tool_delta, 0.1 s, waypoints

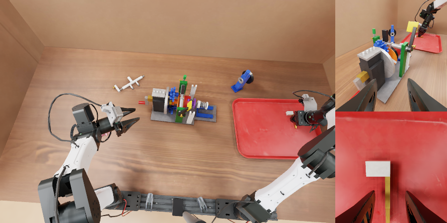R 634 846 330, 1 96 28, 100 -1 1, 40. L -117 687 283, 89 13 43, 44 -2 -90, 41. Camera 868, 1 92 40, 100 -2 0

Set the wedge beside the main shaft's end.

R498498501501499500499 L500500500500500501501
